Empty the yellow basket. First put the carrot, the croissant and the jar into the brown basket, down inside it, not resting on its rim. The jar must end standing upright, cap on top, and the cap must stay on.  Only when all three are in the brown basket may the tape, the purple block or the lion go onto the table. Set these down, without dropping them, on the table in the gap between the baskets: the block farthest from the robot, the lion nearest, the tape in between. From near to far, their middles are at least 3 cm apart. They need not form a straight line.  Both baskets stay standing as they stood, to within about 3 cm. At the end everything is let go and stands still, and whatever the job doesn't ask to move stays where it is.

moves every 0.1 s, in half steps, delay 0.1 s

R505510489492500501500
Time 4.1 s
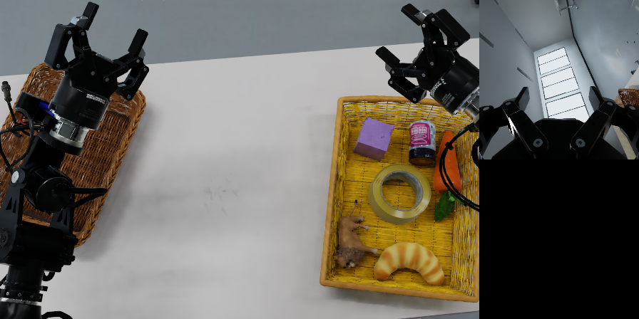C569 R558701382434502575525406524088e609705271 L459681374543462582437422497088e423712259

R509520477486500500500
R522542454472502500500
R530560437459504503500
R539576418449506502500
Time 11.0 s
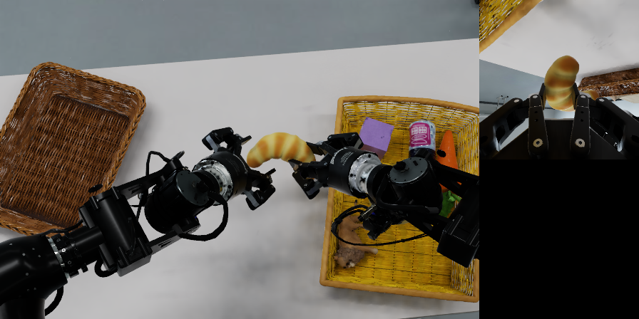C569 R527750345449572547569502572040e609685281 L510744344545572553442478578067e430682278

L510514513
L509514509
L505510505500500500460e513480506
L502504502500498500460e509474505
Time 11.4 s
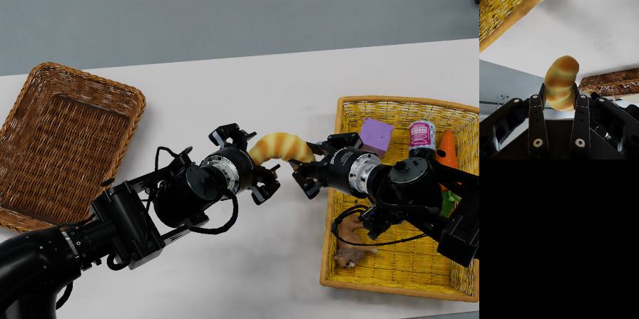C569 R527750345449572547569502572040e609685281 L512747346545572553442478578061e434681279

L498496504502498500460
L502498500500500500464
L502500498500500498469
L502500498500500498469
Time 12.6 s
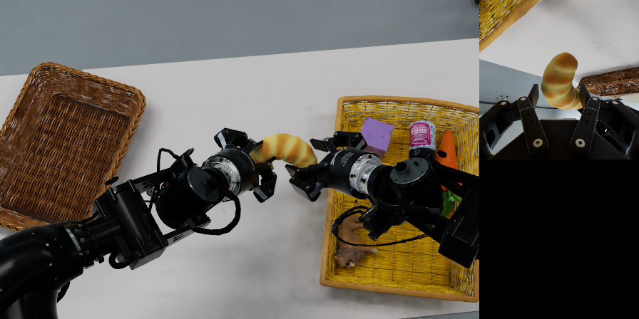C569 R527750344448572546569503572064e610684280 L512747346545571554442478578032e435678280

R528466483 L465494506494486497490e486472496
R538472485500502498500 L425488517492474499490
R548482488498504498500 L401486518489464495490
R569498495493514493500 L376486520487452492490
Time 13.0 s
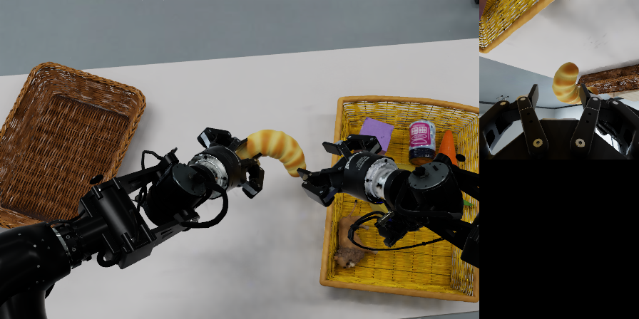C569 R533744341449572547569503572064e616678278 L503745348540573556431484571031e431675278

R585510499489522491500e527468479 L363492519485446490490
R598522504487528488500e520468482 L358498520487446488490
R608526510486532484500 L356504520489446489490e455486470
R609532512486536484500 L358516520491444489490e465488473
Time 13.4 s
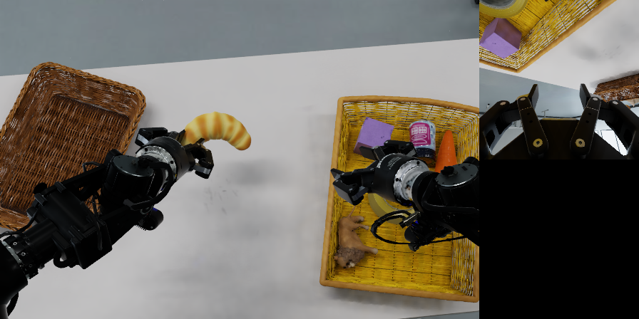C569 R550747341462579547580503559064e620673274 L477744352525576560409497541031e420674272

R607534514486536486500 L356520524493444491490
R607542512486536486500 L363538519493444489490
R607542512486538484500e495486505 L365552517495444489490
R604544509486538484495e489484511 L373568514498444488490
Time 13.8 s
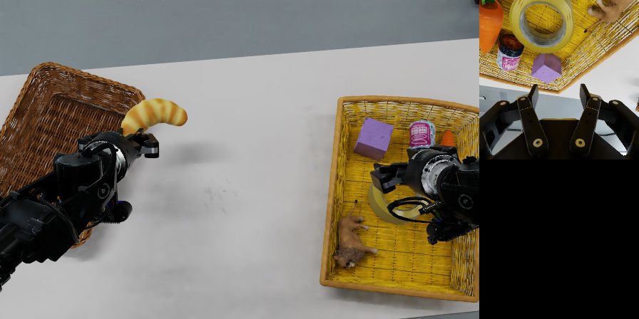C569 R571754343482587546593500536064e622672272 L449749356507578563400507502031e414675268

R598534519492534485495 L377578515500442488490
R587532515492530487495 L394590511499450490490
R577534510491528489500 L408594508501458490490
R560530506493522489500e482496518 L445590505501476494490
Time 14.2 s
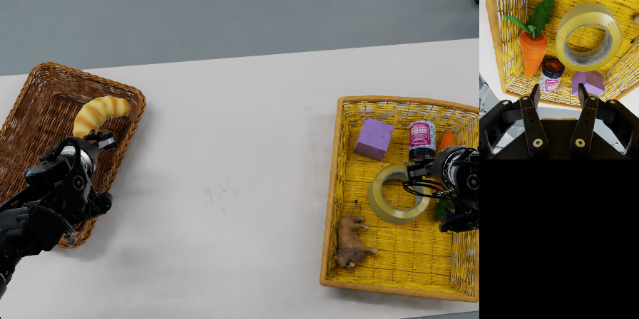C569 R590761346501591542599492513059e620671275 L426764360490577563407516466031e415684268

R552526505495518491500e482492518 L469584502498488498490
R535512509499512494500 L492566499
R526508505499510496500 L494550497
R512506502 L498534498
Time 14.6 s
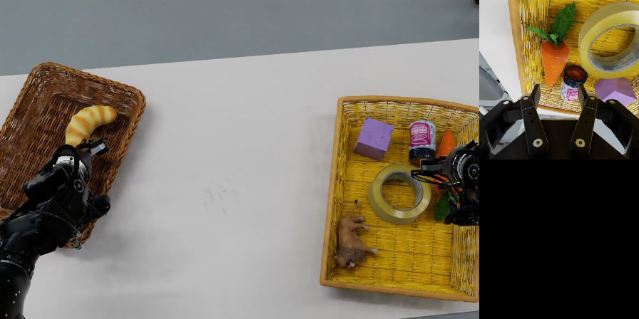C569 R599765348511592538599488501059e617671277 L421778361487578562411518458031e421694269

R506504499 L496526498e512526498
R502504496e493488505 L498514498e507518495
R502504496e493488505 L501508496
L498504498
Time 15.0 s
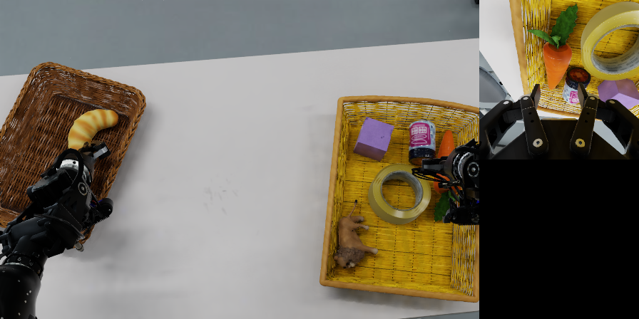C569 R600766347512592537599487500059e616671278 L421782361486578562411518458031e423698269

L496502498
R504502497
R504502499
hold
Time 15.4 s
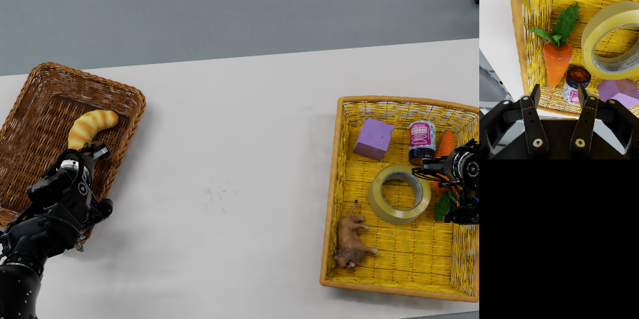C569 R600766347512592537599487500059e616670278 L421783361486578561411518458031e423698269

hold
hold
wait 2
R502516502 L500500500500500500530
R503534504 L500500500500500500530
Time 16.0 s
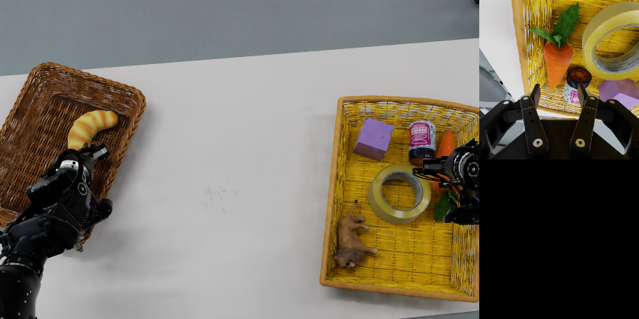C569 R600767348512592538599487500059e615671278 L420783361486578561411518458032e423698269

R506558501 L500500500500500500526
R508570501 L500500500500500500508
R508562499 L500490498
R508548499 L499480496
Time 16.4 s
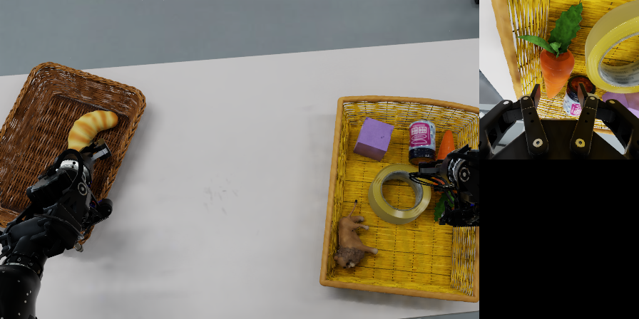C569 R601777349512592538599488500059e613677280 L420782360486578561411517458060e422697269

R506534501 L499466496
R504528499 L497456494
R502516498500498500460 L507446489502504502500
R501508496500498500460 L516440486501510504500
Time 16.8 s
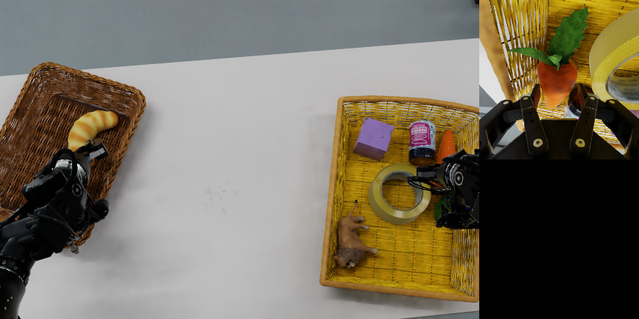C569 R602783350512592538599487500053e610681281 L420776358486578561411517458060e418693267

R502504498500500498460 L537438482499526508500
R502506496498500498460 L545440478496538514500
R499488494498500500460 L555446477498546518500
R495472491498500500460 L557452477499550520500
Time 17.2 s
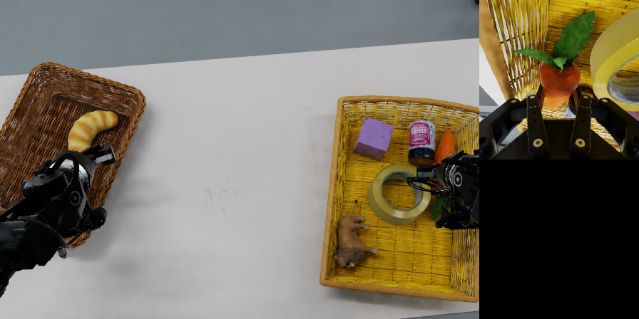C569 R602783350512592538599487500046e610680281 L428765354493578562403509477060e411684264

R483440492500494500490 L564456476500552518500
R469418492502488500490 L563458478499554520500
R438412494504466501490 L565458478501554520500
R414416495504448499490 L565460478504552519500
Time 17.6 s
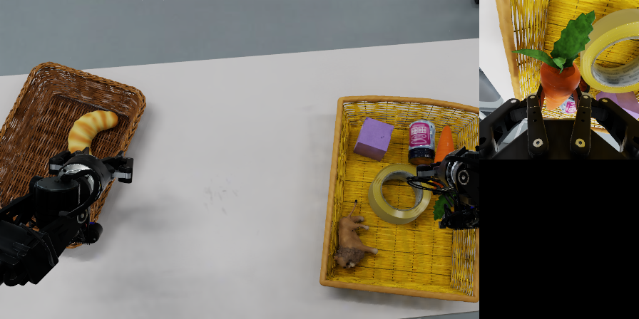C569 R597771348509592539599486508046e614673279 L441756349505578562401494516060e409677262

R396432493506440497490 L565462478506552519500
R390444496509436495490 L566464476508552519500
R384458491509434495490e474462513 L570464477510552519500
R380464495513434496490e465464520 L570466477510552519500
